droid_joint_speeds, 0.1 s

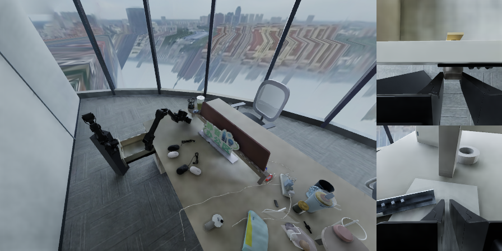R joints -21 135 76 31 3 1, 554 -528 15, 80 -36 -48, -40 -91 1, 6. L joints -118 126 24 16 -23 -75, -34 102 -142, 31 -24 -92, -66 -75 -3, 18. Camera -640 -915 991, 72 23 -66, 31 -95 0

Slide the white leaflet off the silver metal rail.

[0.00, -0.01, 0.02, -0.04, 0.00, 0.00, 0.92, 0.00, 0.00, 0.00, 0.00, 0.00, 0.00, 0.85]
